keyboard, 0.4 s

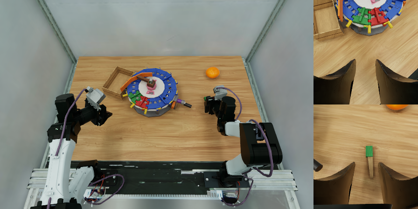R 272 884 523, -18 40 90, 98 1 19, 47. L -234 727 392, 58 47 67, 76 0 -65, 39. Camera 941, -2 86 50, 100 2 0

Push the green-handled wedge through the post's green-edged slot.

R> f11
